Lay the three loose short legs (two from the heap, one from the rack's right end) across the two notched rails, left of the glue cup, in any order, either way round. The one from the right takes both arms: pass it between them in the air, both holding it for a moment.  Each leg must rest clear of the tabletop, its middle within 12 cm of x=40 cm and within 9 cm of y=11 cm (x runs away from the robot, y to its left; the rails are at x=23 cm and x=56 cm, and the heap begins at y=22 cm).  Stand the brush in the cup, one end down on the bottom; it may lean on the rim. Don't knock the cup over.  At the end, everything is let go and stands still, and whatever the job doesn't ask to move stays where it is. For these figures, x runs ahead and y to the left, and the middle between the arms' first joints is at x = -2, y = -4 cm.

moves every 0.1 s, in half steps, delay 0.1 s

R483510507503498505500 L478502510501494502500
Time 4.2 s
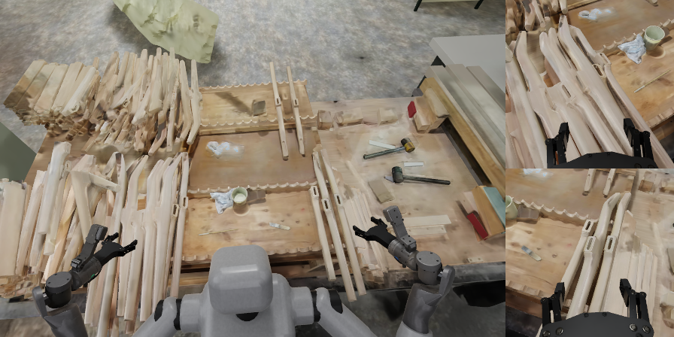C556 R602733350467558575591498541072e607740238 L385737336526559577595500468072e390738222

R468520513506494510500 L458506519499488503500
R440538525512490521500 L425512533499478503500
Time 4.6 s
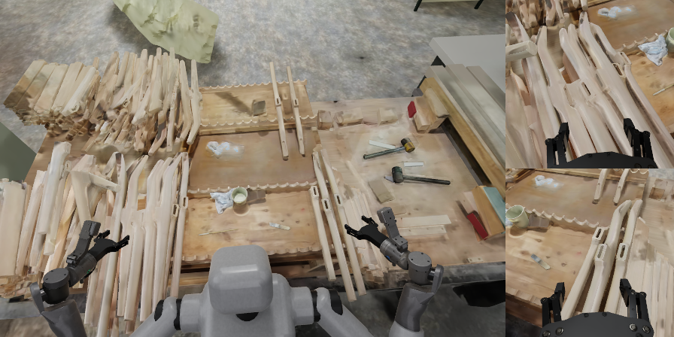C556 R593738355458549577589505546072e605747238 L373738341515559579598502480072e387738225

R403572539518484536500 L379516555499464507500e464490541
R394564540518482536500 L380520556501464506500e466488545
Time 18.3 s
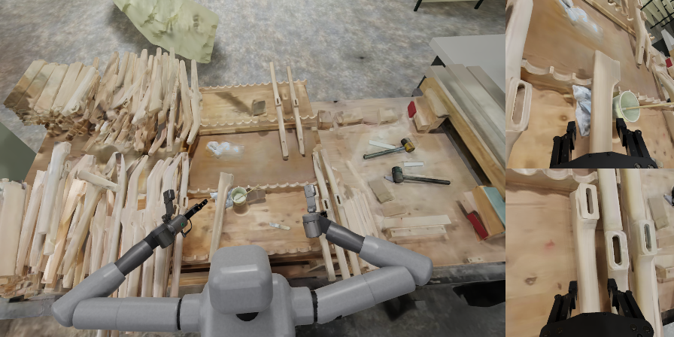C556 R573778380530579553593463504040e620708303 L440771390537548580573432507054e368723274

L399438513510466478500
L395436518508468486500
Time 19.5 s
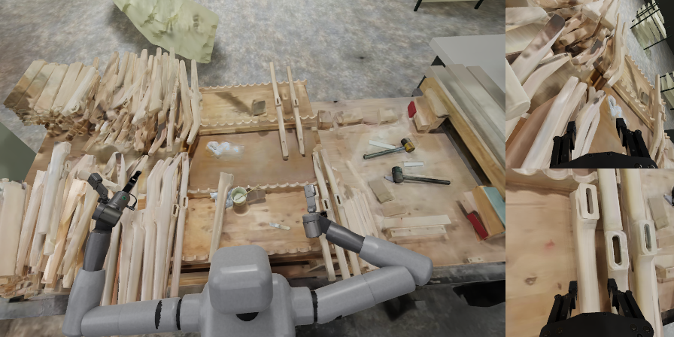C556 R573778380530579553593463504040e620708303 L374739404496547588556428541054e369736272

L389456526486482512500e513520601
L392464529482482513500e522526621
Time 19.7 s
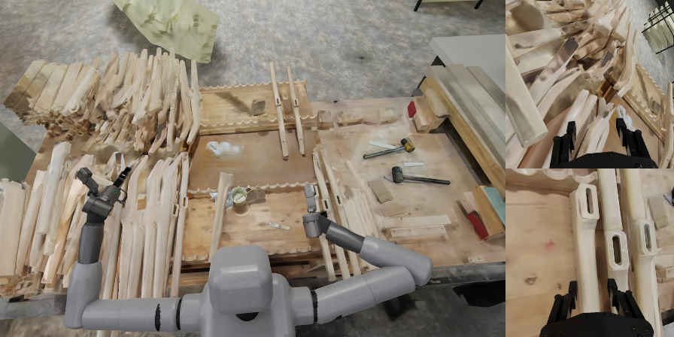C556 R573778380530579553593463504040e620708303 L362736406489552585557434549054e369736279

L407470530480484509500
L419490523474484510500
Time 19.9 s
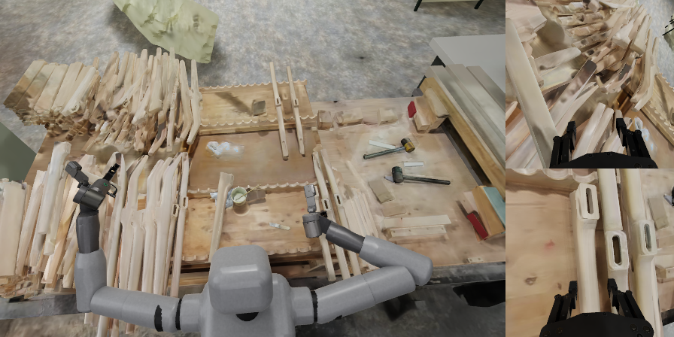C556 R573778380530579553593463504040e620708303 L351734408480558579557441558054e371738291

L422508517468482513500
L431532512461482513500
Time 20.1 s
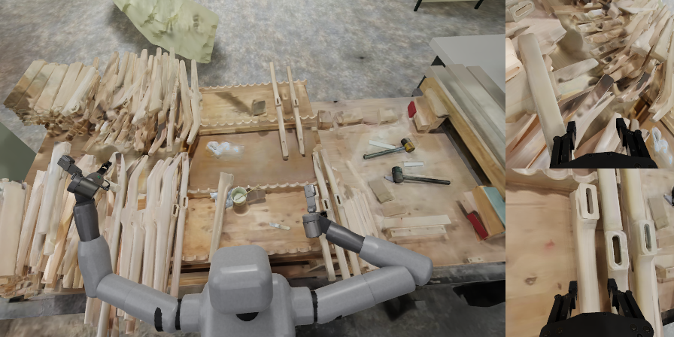C556 R573778380530579553593463504040e620708303 L341735409472566570555452568054e374736301

L437550506455482514500
L442550503456482516505
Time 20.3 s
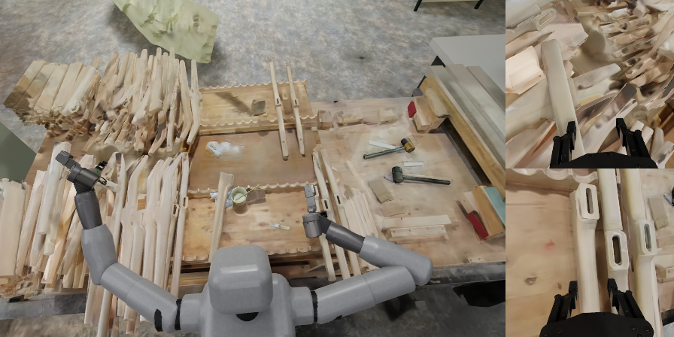C556 R573778380530579553593463504040e620708303 L334740410464574557553466578054e378731309

L444544499460482514505
L467534503472488507500
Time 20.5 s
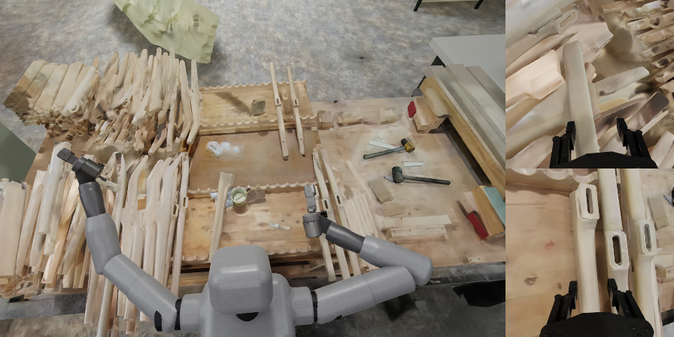C556 R573778380530579553593463504040e620708303 L327746410456580542549482585057e382725316

L480522502481494504500
L488506500492496502500
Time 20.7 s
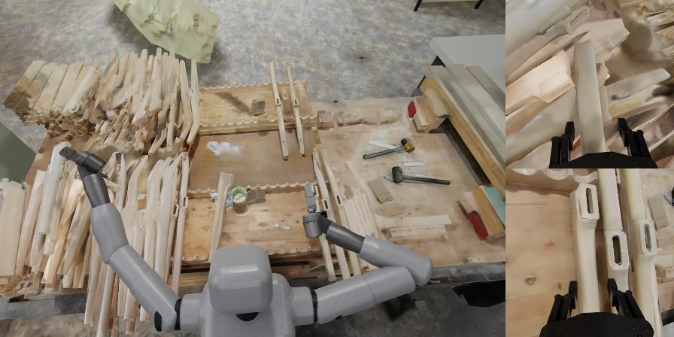C556 R573778380530579553593463504040e620708303 L324750410453582532546492588058e387721323

hold
L501496502
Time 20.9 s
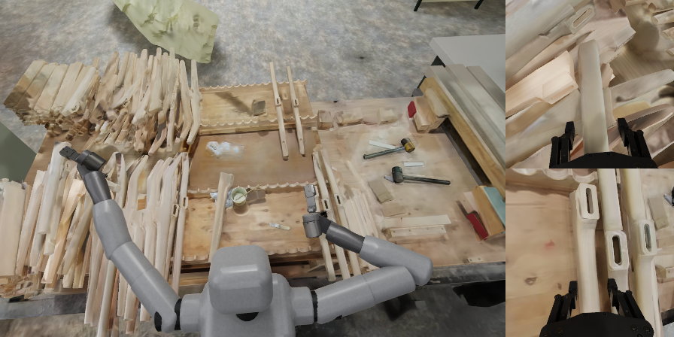C556 R573778380530579553593463504040e620708303 L323750410452583530545494589058e389718325

hold
hold
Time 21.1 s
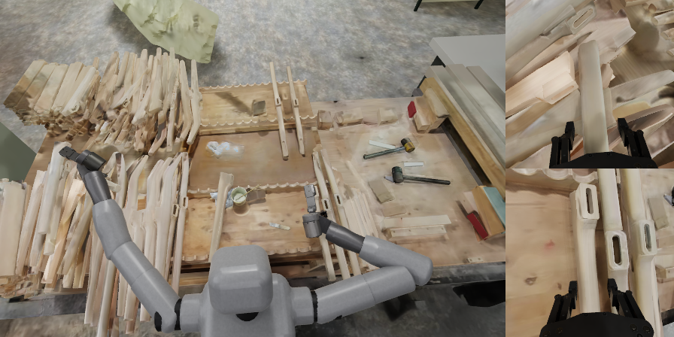C556 R573778380530579553593463504040e620708303 L323750410452583530545494589058e389718325

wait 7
L497512502
L495526503
L491548505
